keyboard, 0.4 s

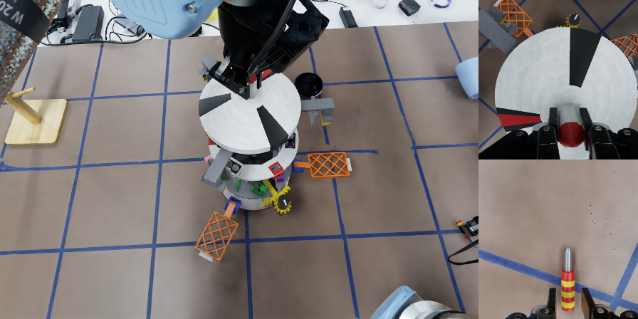R 529 770 167, 0 100 0, -92 0 -39, 28. L 0 400 315, 0 100 0, -66 0 -75, 25. Camera 803, -4 91 42, 100 4 0

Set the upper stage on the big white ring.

L> a1 f29 w1 x25
